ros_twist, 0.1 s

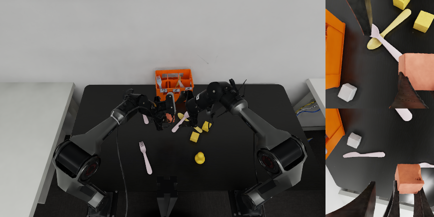R 309 -31 203, 12 52 -85, -98 -8 -19, 100. L 312 27 167, 20 -48 -85, -98 -7 -19, 29. Camera -97 46 880, 54 0 -84, -1 -100 0

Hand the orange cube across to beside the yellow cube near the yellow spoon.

right_twist: {linear: {x: 0.008, y: 0.024, z: -0.045}, angular: {x: 0.00, y: 0.00, z: 0.00}}
right_gripper: {position: 0.059}
left_twist: {linear: {x: 0.000, y: 0.000, z: 0.000}, angular: {x: 0.00, y: 0.00, z: 0.00}}
left_gripper: {position: 0.000}
